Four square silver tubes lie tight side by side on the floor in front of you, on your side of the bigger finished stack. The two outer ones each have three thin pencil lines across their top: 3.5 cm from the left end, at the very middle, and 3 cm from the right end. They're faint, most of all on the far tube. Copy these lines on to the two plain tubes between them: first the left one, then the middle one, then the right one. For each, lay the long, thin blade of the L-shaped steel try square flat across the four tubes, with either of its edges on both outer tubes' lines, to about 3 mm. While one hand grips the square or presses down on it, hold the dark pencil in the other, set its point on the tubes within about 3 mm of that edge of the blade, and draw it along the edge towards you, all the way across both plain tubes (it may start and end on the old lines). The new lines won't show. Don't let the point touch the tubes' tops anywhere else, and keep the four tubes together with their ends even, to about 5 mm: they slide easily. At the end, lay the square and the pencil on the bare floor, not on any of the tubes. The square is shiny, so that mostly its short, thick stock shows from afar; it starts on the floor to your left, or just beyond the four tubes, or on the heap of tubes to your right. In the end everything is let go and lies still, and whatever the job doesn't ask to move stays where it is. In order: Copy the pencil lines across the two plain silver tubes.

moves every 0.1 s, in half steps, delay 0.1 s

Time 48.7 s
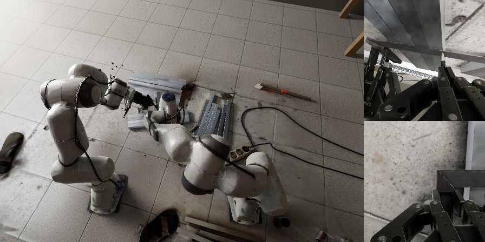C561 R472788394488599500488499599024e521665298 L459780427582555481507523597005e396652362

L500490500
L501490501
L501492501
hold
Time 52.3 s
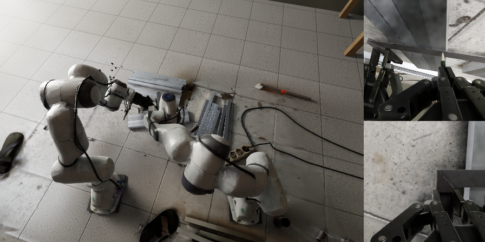C561 R472788394488599500488499599024e521665298 L460780426582554483506521598005e397651361

L500498497
L500498497
L500498497
L498498496
L498500496
hold
hold
L498500496
L500500494
L500500494
L500500494
L500500500
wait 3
L500500500
R500502500
L501500499
L500500497
hold
L500502497
L501502496
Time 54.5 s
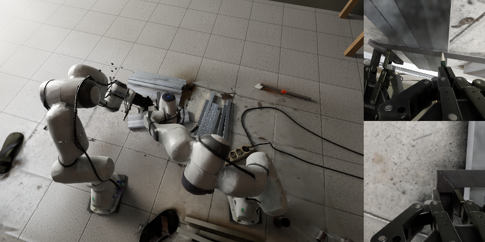C561 R472788394488599500488499599024e520665298 L460780425582554483506521598005e397651361

L501502496
L500502494
R500502500 L500502494
L500502494
L501502496
L501502496
hold
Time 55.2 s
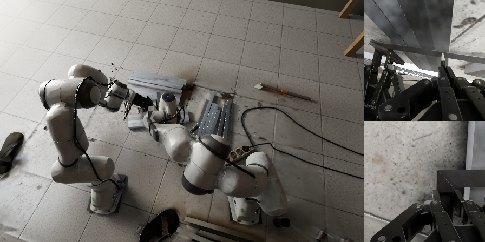C561 R472788394488599500488499599024e520665298 L460780424582554483506521598005e397651361

R500504500 L500502497
L500502497
L500502497
L501502496
L501502496
L501502493
L503502491
L503502489
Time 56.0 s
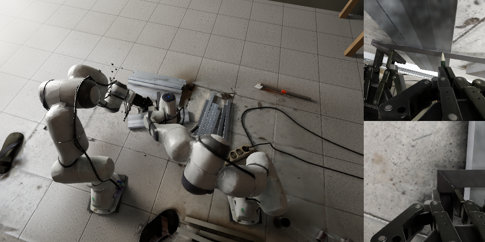C561 R472788394488599500488499599024e520665298 L460780423582554483507521598005e397650360

L503502486
L504502482
L505502480
L504502479
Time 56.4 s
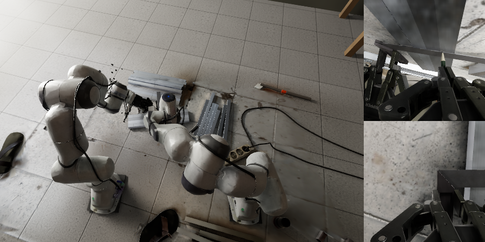C561 R472788394488599500488499599024e520665298 L460780421582554483507521598005e397650360

L504502479
L504500479
L504500479
L505500480
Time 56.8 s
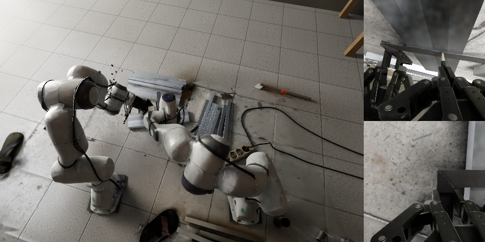C561 R472788394488599500488499599024e520665298 L461780418582554483507521598005e397649358

L505500480
L505500480
L505500480
L507500479
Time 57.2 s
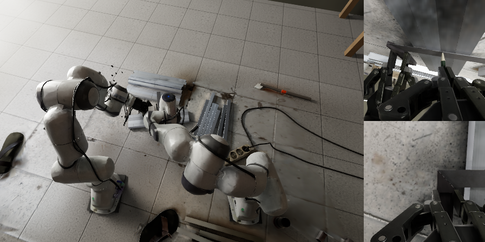C561 R472788394488599500488499599024e520665298 L461780415582554483507521598005e397647357

L505500480
L507500479
L507500479
L507500479
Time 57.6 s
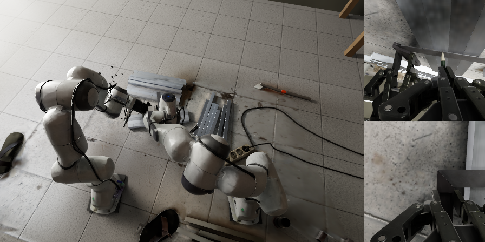C561 R472788394488599500488499599024e520665298 L461780412582554483506521598005e397646356

L507500479
L507500479
L507500481
L507500481
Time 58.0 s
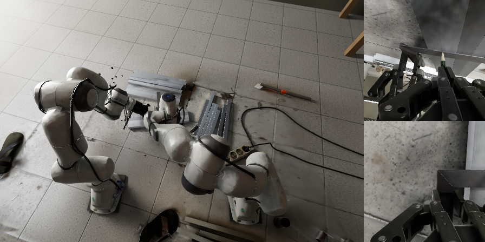C561 R472788394488599500488499599024e520665298 L462780409582554483506521598005e398645354

L505500486
L505500491
L504500496
L504500498
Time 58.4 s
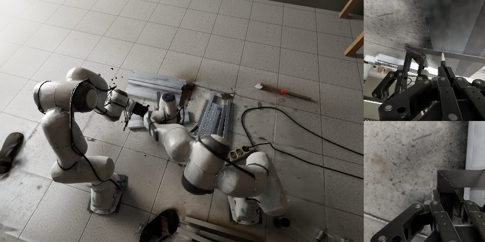C561 R472788394488599500488499599024e520666298 L462780407582554483506521598005e398645353

L504500501
L504500501
L504500501
L504500501
L504500501
L503496503
L502490504
R501500499 L499486504
R501498499 L497480506
L494474506
R501496499 L493466507
R501490499 L490462507
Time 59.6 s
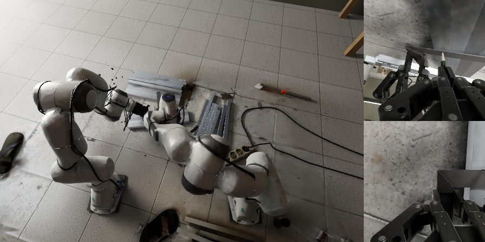C561 R472788394488599500488498599024e520666298 L462780407582555483507521598005e398644352

R501482499 L489458506
R506472497 L487456505
R510464496 L487454502
R527450490499500499490 L487454502494500497494
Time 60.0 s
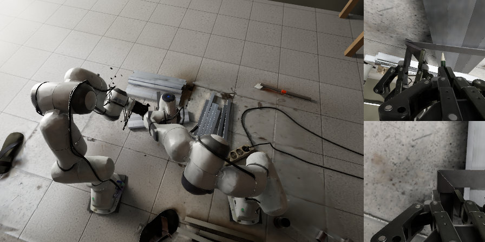C561 R472788394488599500488498599024e520665298 L462777408582556484506519598005e398642350

R545436482498502496490 L489456500494500497494
R569430472498502493490 L506458500494500497494
R587428461497500492490 L521458498494500497494
R601438452496502493490 L548462496494500497494
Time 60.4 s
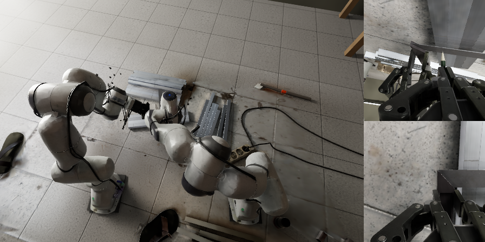C561 R476784396490599503488496599024e521664296 L462773408582556485506518598005e399641347

R612446449493502496490 L572464497494500497494
R597458451491502497490 L566470500494500497494
R599464454491500497490e559434476 L569474506
R601468455494500497490e557438477 L572474511
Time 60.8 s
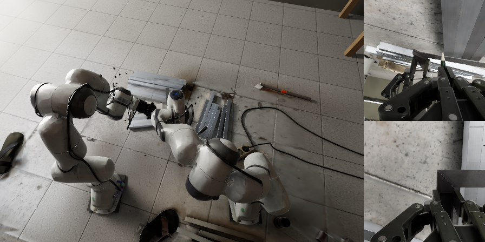C561 R489779394494600503490496599024e525659291 L471771405582555483508519598005e401640346

R590472458494498497490 L563476518496496499494
R594476457494498497490 L570474520496496499494
R598478455493498496490 L575474522496496499494
R588480457493498496490 L568476524497496497494
